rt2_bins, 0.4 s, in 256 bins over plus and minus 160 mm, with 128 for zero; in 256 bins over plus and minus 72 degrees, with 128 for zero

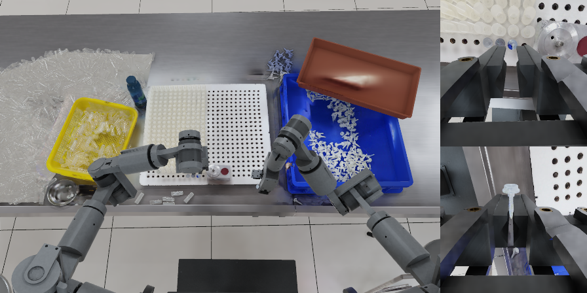R 378 -75 132, 1 6 -100, 99 -17 0, 4. L 440 159 128, 10 3 -99, 9 -100 -2, 10. Camera 7 45 1271, 42 2 -91, 1 -100 -2

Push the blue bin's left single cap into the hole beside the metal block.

0 125 161 146 166 130 123 255 116 122 171 125 133 173 194
